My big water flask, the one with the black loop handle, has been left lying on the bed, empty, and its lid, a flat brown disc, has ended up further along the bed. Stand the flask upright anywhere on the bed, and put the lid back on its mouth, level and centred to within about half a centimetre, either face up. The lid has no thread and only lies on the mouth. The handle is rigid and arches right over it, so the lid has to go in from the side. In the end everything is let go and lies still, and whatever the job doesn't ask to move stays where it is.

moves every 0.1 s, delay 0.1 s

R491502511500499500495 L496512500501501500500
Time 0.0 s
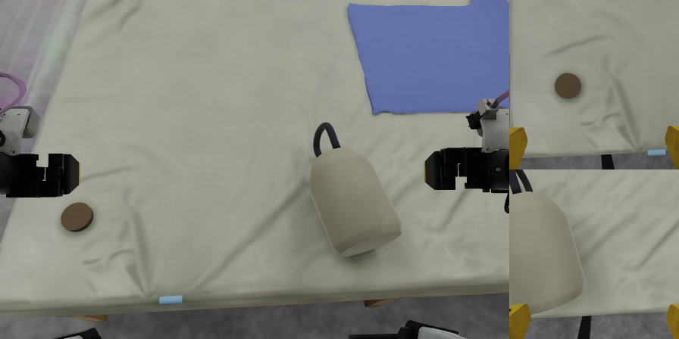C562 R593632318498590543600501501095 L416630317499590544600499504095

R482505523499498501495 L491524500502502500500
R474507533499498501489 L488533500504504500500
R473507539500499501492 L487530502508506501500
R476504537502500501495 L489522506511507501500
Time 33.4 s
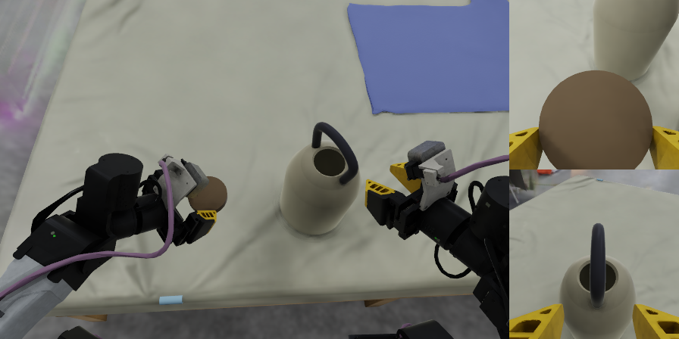C562 R554623312451539578585501553048 L482647313565560547560496420070

L538486513501498501500
L539485514502499501500
L540485517502499501500
L541486518503499500500
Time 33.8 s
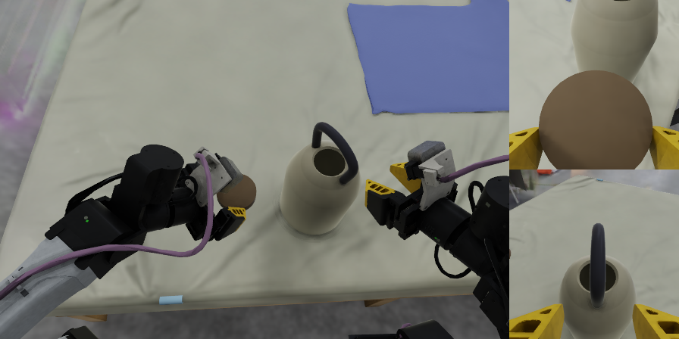C562 R554623312451539578585501553048 L495644313567561542556495418070

L541488518503499500500
L527492515503498500500
L525492517503498500500
L523492519504498500500
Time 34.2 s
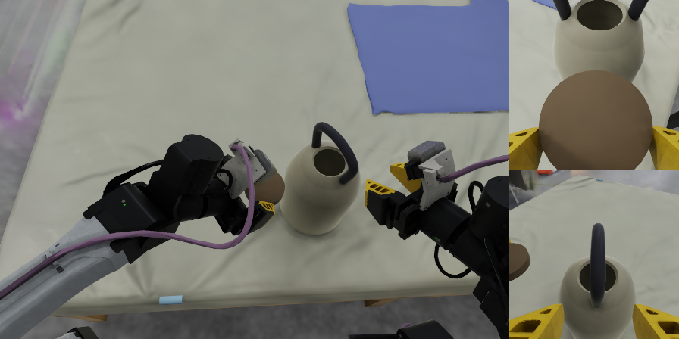C562 R554623312451539578585501553048 L507642315568562540554495416070

L527492520504498499500
L525495517503499500500
L521496515503498500500
L515494514503498499500
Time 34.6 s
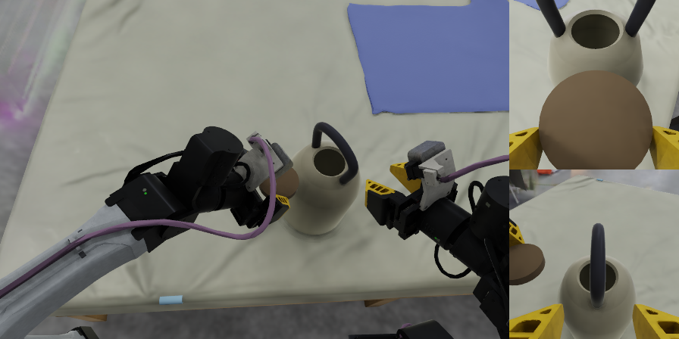C562 R554623312451539578585501553048 L513641317568562539552496415070

L512495513503498499500
L511497513503498500500
L513497514503498500500
L514499513503498500500
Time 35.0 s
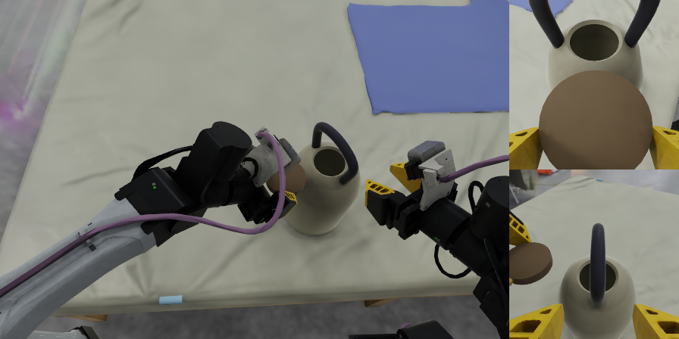C562 R554623312451539578585501553048 L516640319569561539552496415070

L514499513503498500500
L512499513503498500500
L510498512503498500500
L507497511503498499500
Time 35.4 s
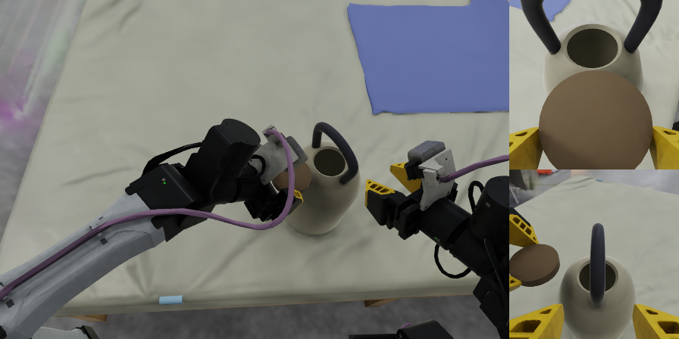C562 R554623312451539578585501552048 L519641320569562538551496414070

L506497510503498499500
L506497510503498500500
L506497510503498500500
L505498508503498500500
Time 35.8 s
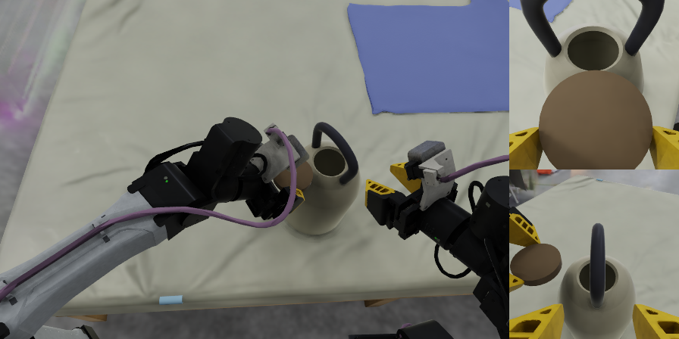C562 R554623312451539578585501552048 L519640321569562538551496414070

L503499505503498499500
L502498503
L501499502
hold
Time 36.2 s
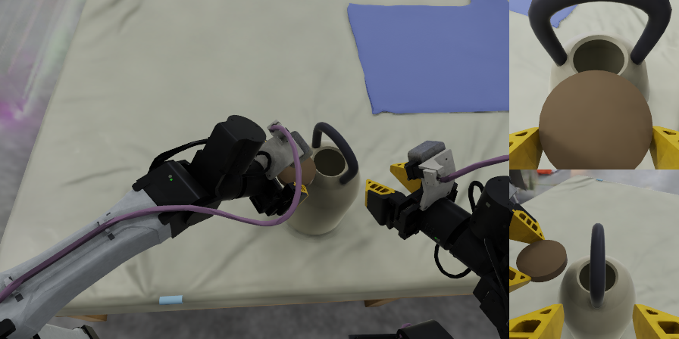C562 R554623312451539578585501552048 L520639322569560541553498415070

L499503499
L499504499
L499504498
L499504498
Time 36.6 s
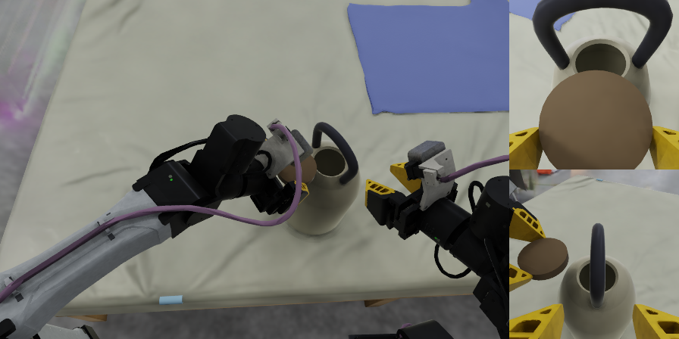C562 R554623312451539578585501552048 L521639323569559542553498415070

L499503498
hold
hold
hold
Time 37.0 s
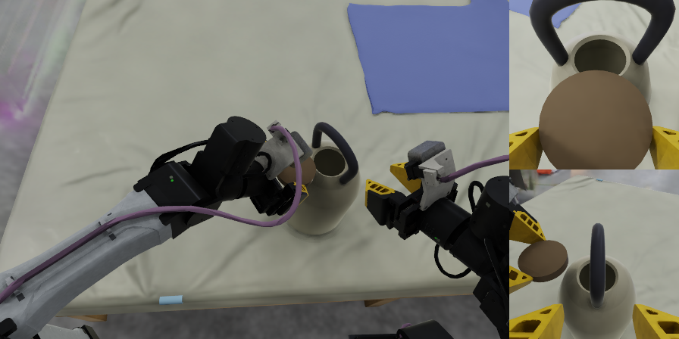C562 R554623312451539578585501552048 L521640322569560542553498415070

hold
L510500504
L520501508
L528501513
L530499518
L527496519
L523493518
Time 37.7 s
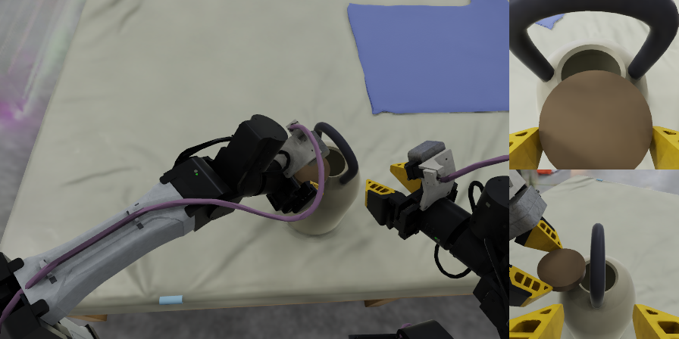C562 R554623312451539578585501552048 L529642325569561540552497415070

L520493516
L518495514
L515500511
L513504509
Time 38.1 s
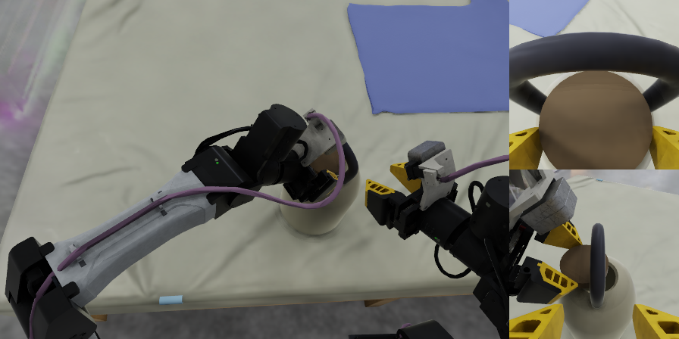C562 R554623312451539578585501552048 L535641329570559541552498415070

L508504506
L505506506
L503506505
L502505504
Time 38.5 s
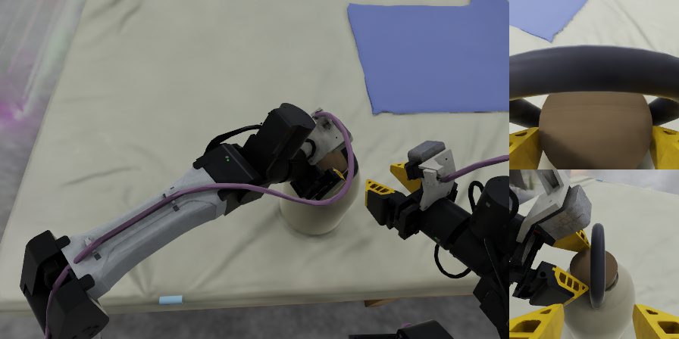C562 R554623312451539578585501552048 L538642330569559541552497415070

L502508504
L502510504
L502512504
L502514504
L502511504
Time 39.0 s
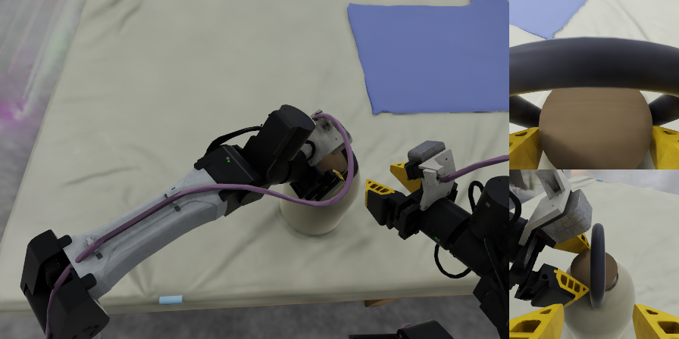C562 R554623312451539578585501552048 L538644330569560541552497415070

L502508504
L502506504
L502505504
L502506503
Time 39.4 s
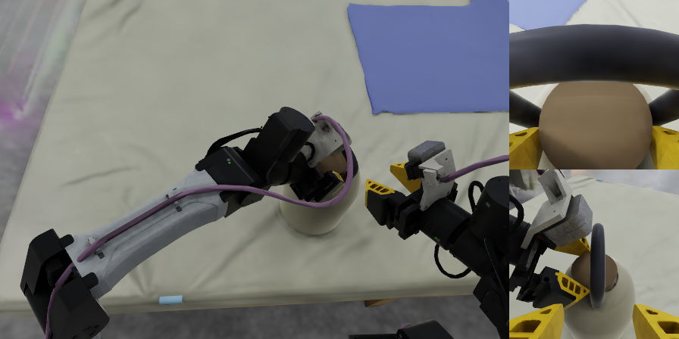C562 R554623312451539578585501552048 L538645330569559541552497415070

L502506503
L501506503
L501504502
L500502501
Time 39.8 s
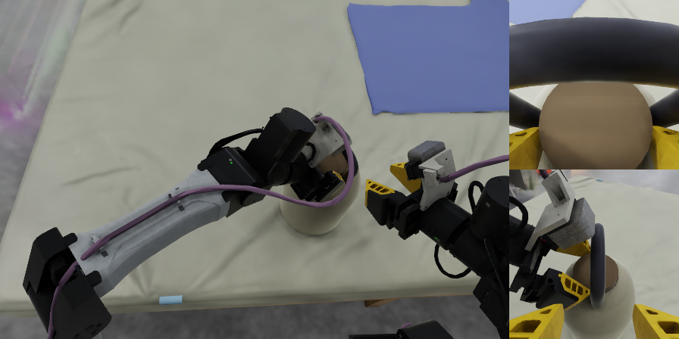C562 R554623312451539578585501552048 L538646331569560541553498415070

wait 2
L499500501
L499500502
L499500502
L499500502
L499500502500500501514
hold
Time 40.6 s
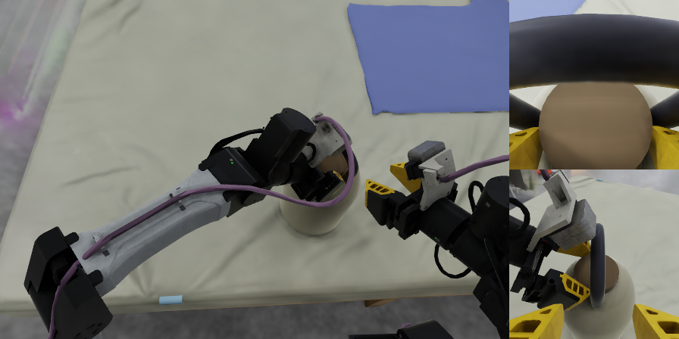C562 R554623312451539578585501552048 L539646331569560541553498415072

hold
L500499501499500500491
L500499500500501500491
L500499500500501500494
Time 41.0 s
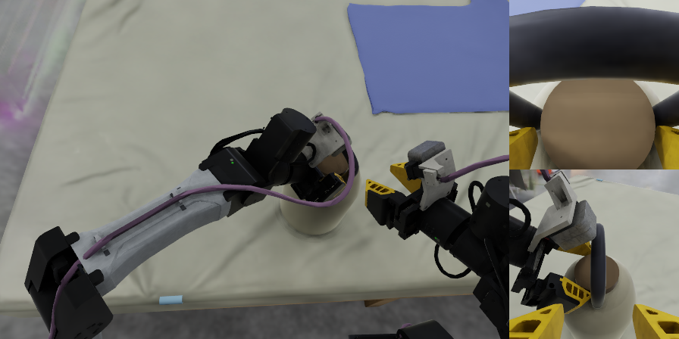C562 R554623312451539578585501552048 L539647331568560541553498415077

L500498499
L500498499
L500498499
L494498495
L488498492
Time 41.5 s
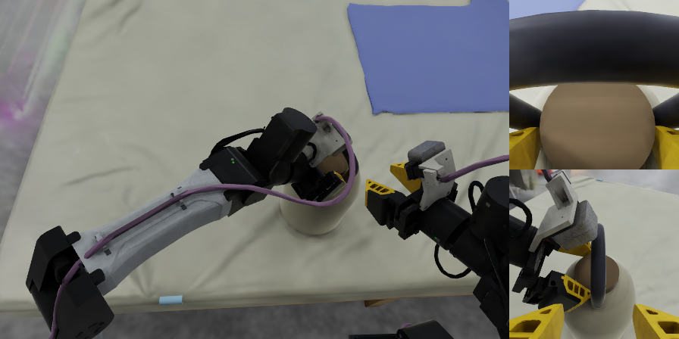C562 R554623312451539578585501552048 L539646331569560541553498415074

L478496487499500500505
L470492482500500500505
L464486478500500499507
L466480478
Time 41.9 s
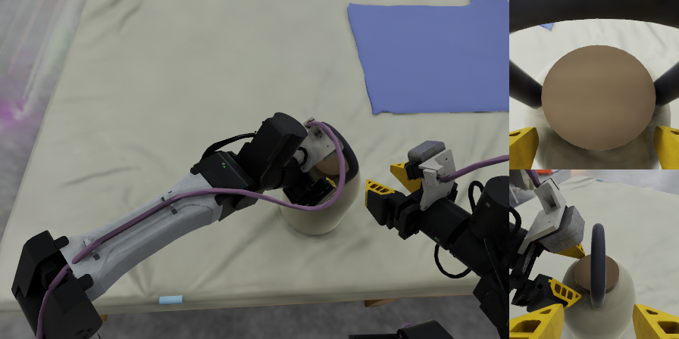C562 R554623312451539578585501552048 L534648329568562540553497415079

L469480479
L476485483
L479492485
L481497487
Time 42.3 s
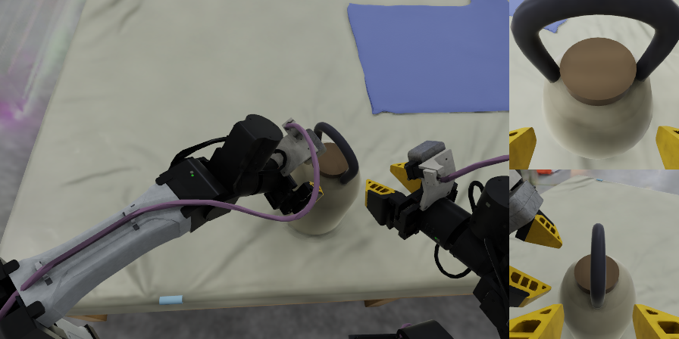C562 R554623312451539578585501552048 L526641325569559541553497415082

L481498487
L482496488
L484494489
L485494489
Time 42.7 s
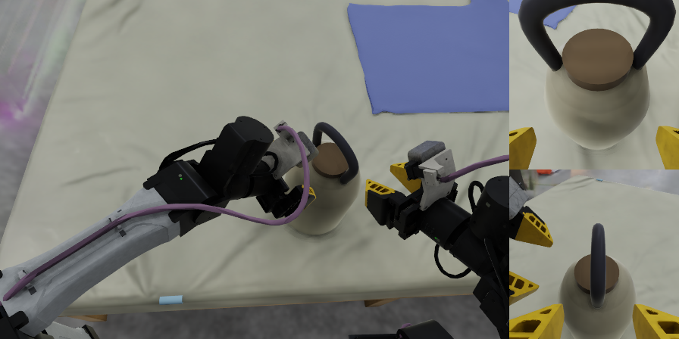C562 R554623312451539578585501552048 L523641323569560541553497415082

L485496489
L484497489
L487498490
L489499492
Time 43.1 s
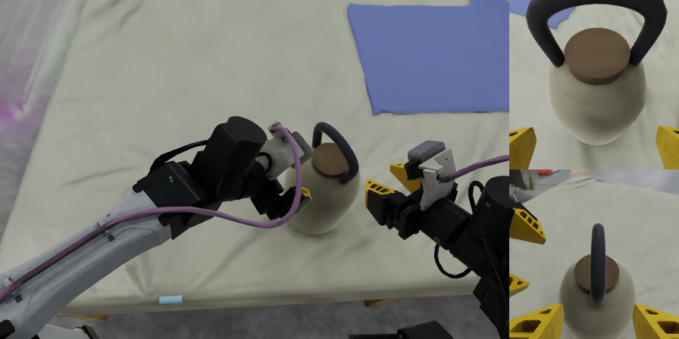C562 R554623312451539578585501552048 L521639322569560541552497415082

L491500493
L492501493
L492500493
L492500494
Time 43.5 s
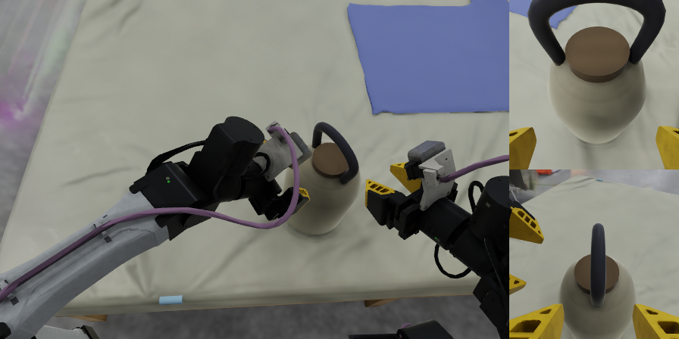C562 R554623312451539578585501552048 L520639321569560541552497415082

L493499495
L496498497
L498500499
hold
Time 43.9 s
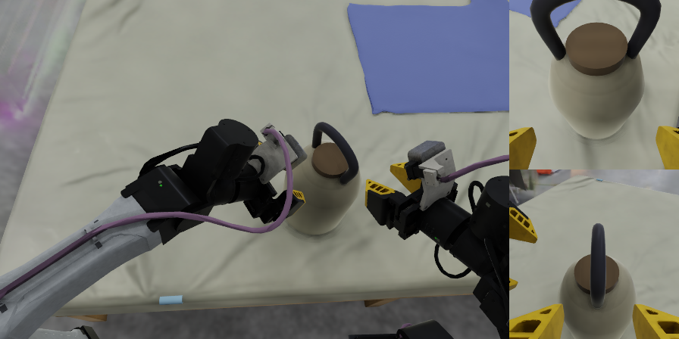C562 R554623312451539578585501552048 L518638320569560541552497415082

hold
hold
hold
hold
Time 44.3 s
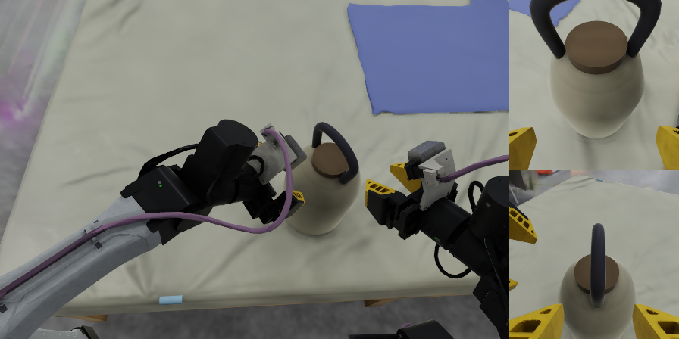C562 R554623312451539578585501552048 L518639320569560541552497415082

hold
hold
hold
hold
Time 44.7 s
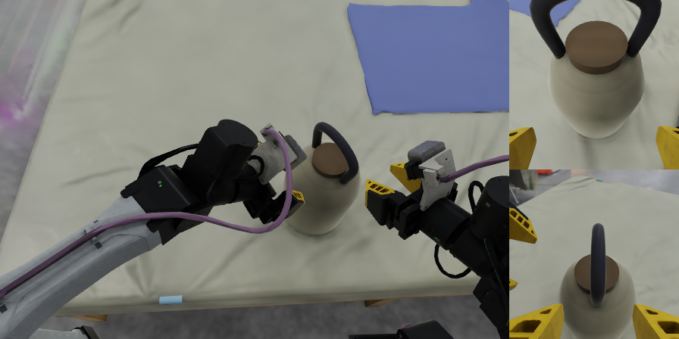C562 R554623312451539578585501552048 L518639320569560541552497415082

hold
hold
hold
hold
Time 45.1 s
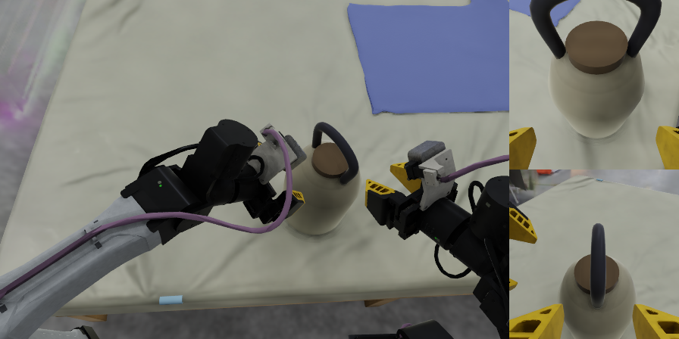C562 R554623312451539578585501552048 L518639320569560541552497415082

hold
hold
hold
hold
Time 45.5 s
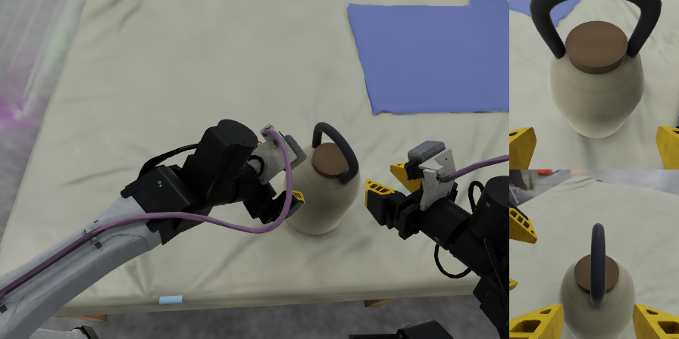C562 R554623312451539578585501552048 L518639320569560541552497415082

done
